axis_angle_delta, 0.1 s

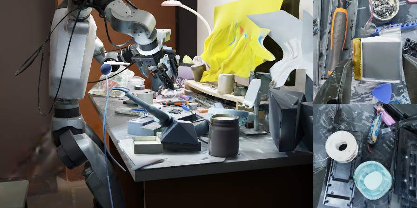R 209 -330 165, 40 50 -77, 77 -64 -1, 81. L 337 17 77, 53 -16 -83, -18 -98 7, 40. Camera -53 -1341 273, 23 96 -18, 97 -24 -1

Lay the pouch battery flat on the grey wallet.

right position: 0.0 0.0 0.0; rotation: -0.96 0.26 -0.13 0.1; gripper: 8.2
left position: 0.7 6.6 1.7; rotation: -0.17 -0.53 0.83 10.9; gripper: 0.0
